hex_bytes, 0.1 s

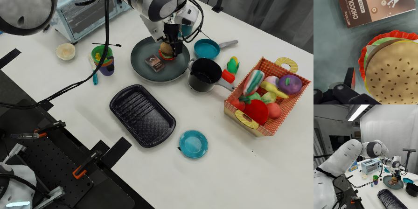R 50 650 599, 0 100 0, -42 0 91, 88. Camera 691, -1 89 46, 100 1 0

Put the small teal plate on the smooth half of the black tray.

8067F8778800800800001
